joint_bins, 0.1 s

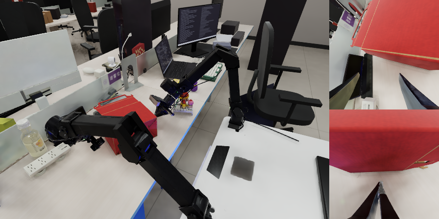R joints 21 103 56 1 -27 -32, 393 -84 46, 40 64 -66, 87 -50 4, 0. L joints 2 135 122 -52 50 104, 541 202 109, 29 -74 -61, -83 12 -54, 87. Camera -26 613 688, 37 -72 -59, -89 -46 0

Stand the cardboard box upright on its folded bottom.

128 128 128 126 129 127 0 128 128 128 128 128 128 255
